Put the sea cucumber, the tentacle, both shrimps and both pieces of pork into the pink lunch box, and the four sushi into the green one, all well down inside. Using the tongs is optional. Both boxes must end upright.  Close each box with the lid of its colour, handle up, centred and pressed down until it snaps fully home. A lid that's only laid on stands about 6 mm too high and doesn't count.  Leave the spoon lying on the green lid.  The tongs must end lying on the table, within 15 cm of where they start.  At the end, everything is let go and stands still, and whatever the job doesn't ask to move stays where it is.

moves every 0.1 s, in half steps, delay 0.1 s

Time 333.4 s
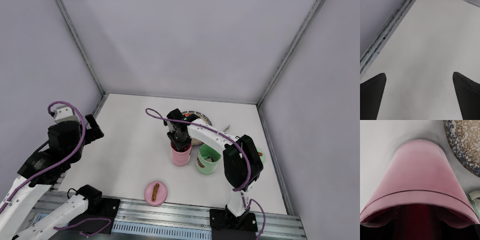C551 R508686351481596520581504559026 L407633348466533588592492539090

R500496498
R500496498
R498480500
R496466502
R493430509
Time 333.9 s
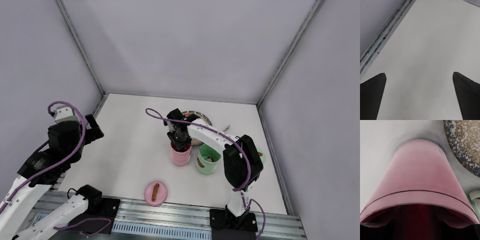C551 R508686352481596520581504559026 L407633348466533588592492539090

R487396515
R485376519
R491382513
R495416539496492500500
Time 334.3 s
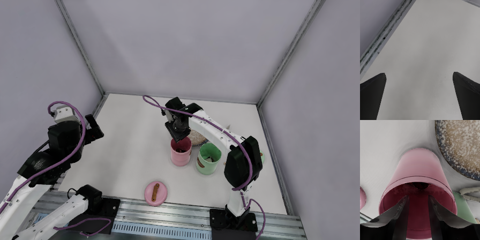C551 R504669357476594526581504559026 L407633348466533588592492539090

R497440566498484504500
R498496604503468510500
R492538629505452514500
R486588627505438516500
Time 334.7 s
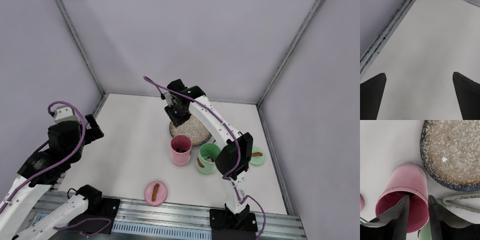C551 R504658369473592530579503561026 L407633348466533588592492539090

R472610631510430521500
R465610621514430527500
R459596618519432535500
R458572600523442536500
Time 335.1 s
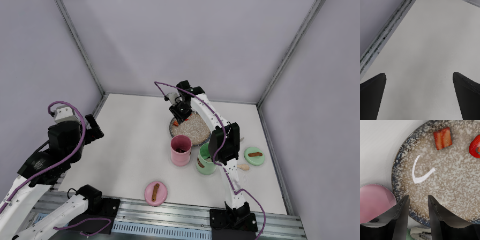C551 R506679392462590521559506580026 L407633348466533588592492539090

R457554586523450536500
R458530555518462531500
R459510543516470527500
R464496521510478521500
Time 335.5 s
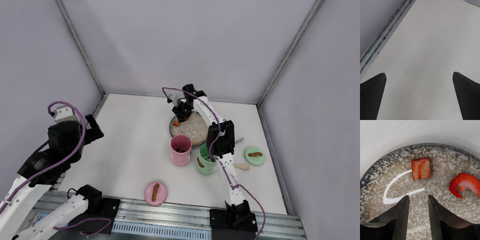C551 R505691406449584519543506590026 L407633348466533588592492539090

R467488511507484517500
R470488502503488514500
R472490498501492512500
R474492498499492512500
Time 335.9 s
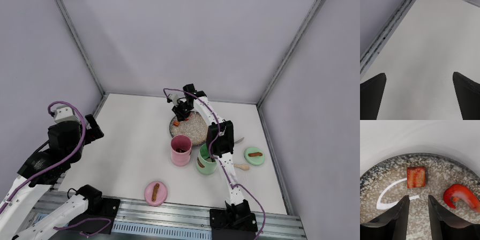C551 R503691408446582519538503592026 L407633348466533588592492539090

R474492498499494512500
R476492498499494512500
R476494496499494510500
R476494496499494510500
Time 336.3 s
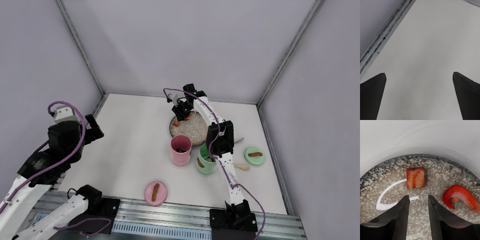C551 R503691409445581520538503593026 L407633348466533588592492539090

R478494496499494510500
R478494496497494510500
R478494496497494510500
R478496496497494510500
R477498492497494510500
R479500490495494508500
R477500490495494508500
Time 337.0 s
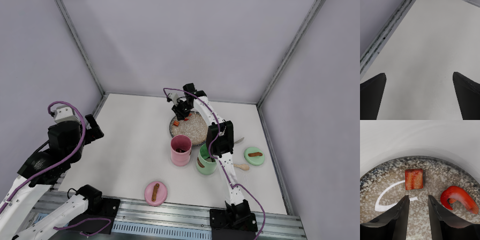C551 R503690409445581521538502593026 L407633348466533588592492539090

R479500490495494508500
R479500490495494508500
R479500490495494508500
R479500490495494508500
R479500490495494508500
R483502491495494508500
R487500491496496506500
R491500493
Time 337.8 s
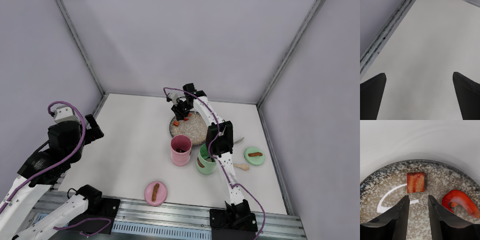C551 R501690409442579519536504593026 L407633348466533588592492539090

R496498494
R496500494
R496500494
R494510496498500500519
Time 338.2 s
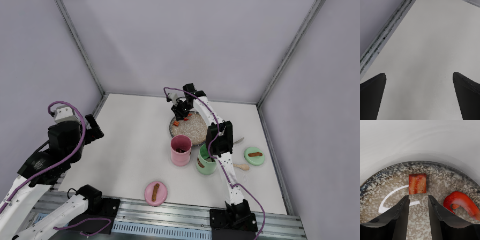C551 R501690409441579518536505593026 L407633348466533588592492539090

R492520497498498500519
R488538497498498500514
R486554499
R486566497
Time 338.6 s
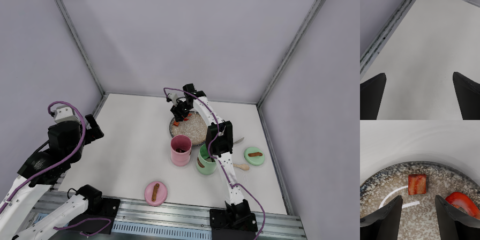C551 R501692409441579518536505593044 L407633348466533588592492539090

R488570497
R488556499
R486542501
R486524503
